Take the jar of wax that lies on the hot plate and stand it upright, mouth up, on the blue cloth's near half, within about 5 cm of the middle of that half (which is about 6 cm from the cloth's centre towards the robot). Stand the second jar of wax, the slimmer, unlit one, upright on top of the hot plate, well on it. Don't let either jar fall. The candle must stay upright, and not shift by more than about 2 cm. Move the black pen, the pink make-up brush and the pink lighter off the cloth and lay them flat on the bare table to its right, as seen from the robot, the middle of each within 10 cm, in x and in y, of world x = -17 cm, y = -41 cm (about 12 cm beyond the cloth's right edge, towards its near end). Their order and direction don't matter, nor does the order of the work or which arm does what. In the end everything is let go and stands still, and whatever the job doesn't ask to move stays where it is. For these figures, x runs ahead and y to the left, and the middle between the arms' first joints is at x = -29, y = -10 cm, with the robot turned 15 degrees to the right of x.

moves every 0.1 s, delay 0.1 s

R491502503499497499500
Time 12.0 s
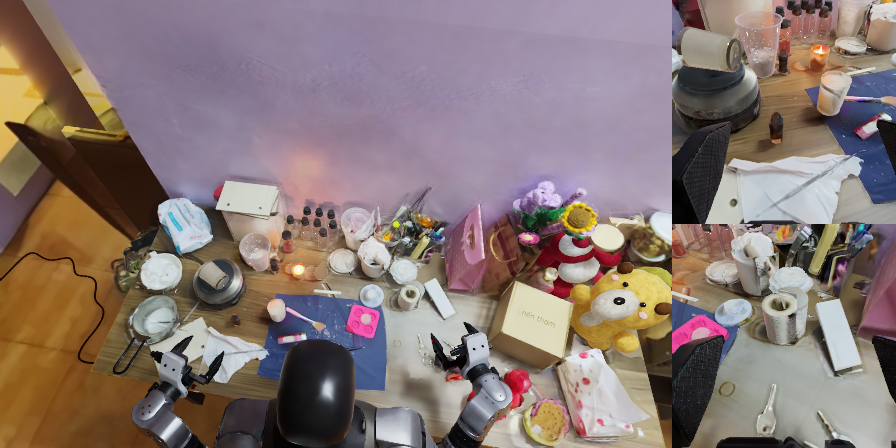C557 R568734329469532589595502532082e557739259 L429734319540529587591497459082e441741254

R482504505498495499500
R470506508497491498492
R463507511497489497492
R459509512496487497495
R472506508498492498500
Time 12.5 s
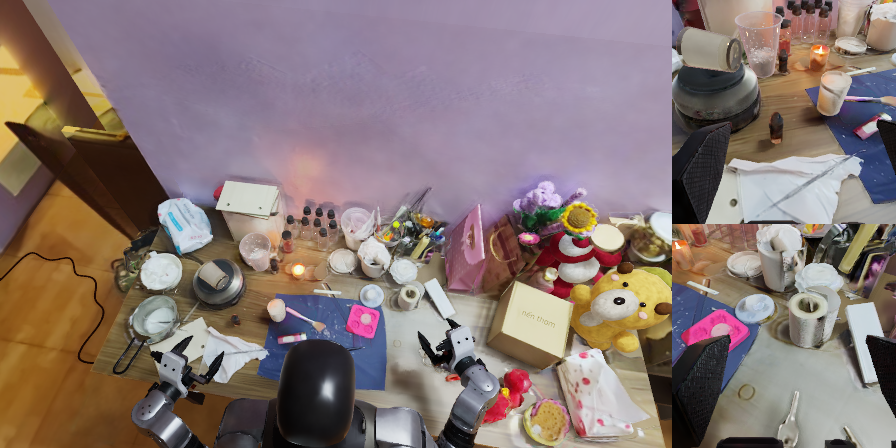C557 R558737332460536584591502542075e557739260 L429734319540529587591497459082e441741254

R472506507498492497494
R467506509498491497494
R460508511497488497500
R472505507498491497500
R472506507497491497494
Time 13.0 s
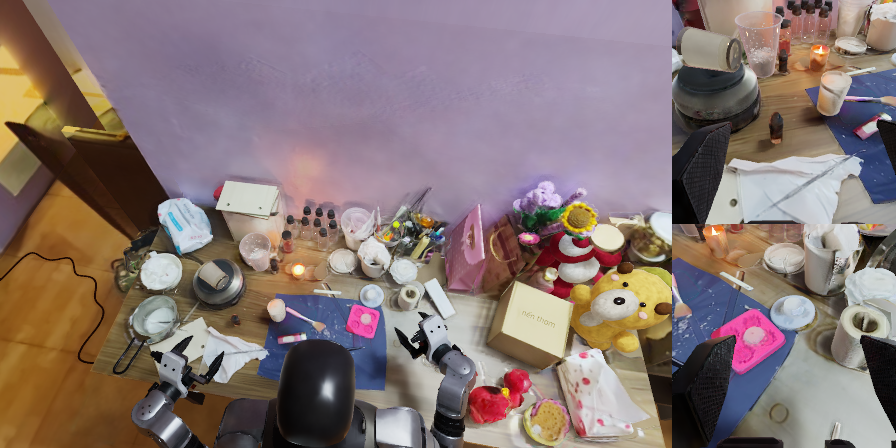C557 R544740336450541576584502555069e557740265 L429734319540529587591497459082e441741254

R467507508497490497494
R459508510497488496500
R471507506498492497500
R471507505498492497494
R468507507498491497494
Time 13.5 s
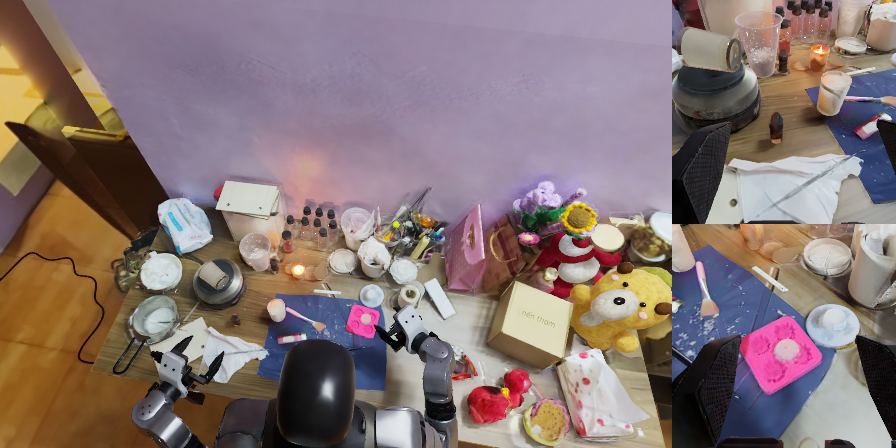C557 R531744339442547566576501565062e557740271 L429734319540529587591497459082e441741254

R460507509497489496500
R472507506497493497500
R472508505497493497494
R467509507497492497494
R460508510497490496500
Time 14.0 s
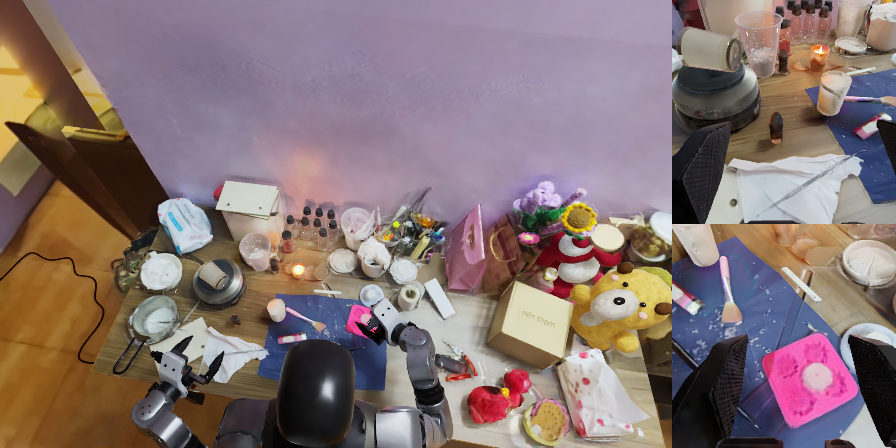C557 R518747342436552557567501575054e555740280 L429734319540529587591497459082e441741254

R472508505497493497500
R473508505497493496494
R468508506497493495494
R460509509497491494500
R472508505498494496500
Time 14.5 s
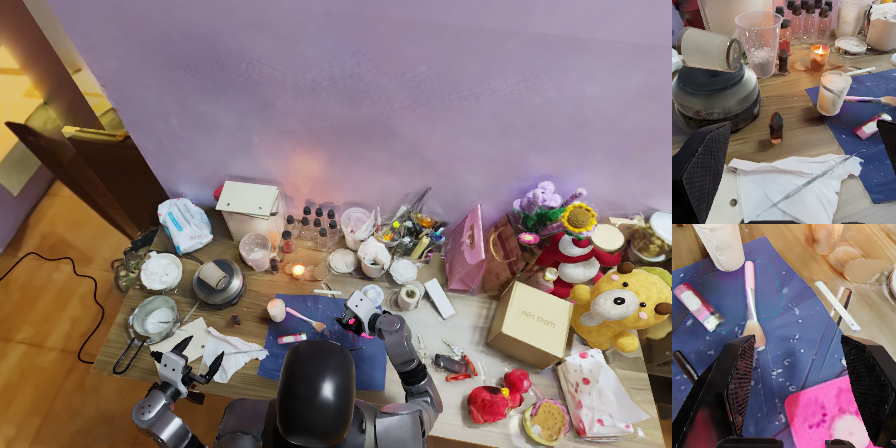C557 R503750345433558546557502582047e550739290 L429734319540529587591497459082e441741254

R473509505497495494493
R468509506497494493493
R462510507496493492500
R474509505497495494500
R480510504498498494500
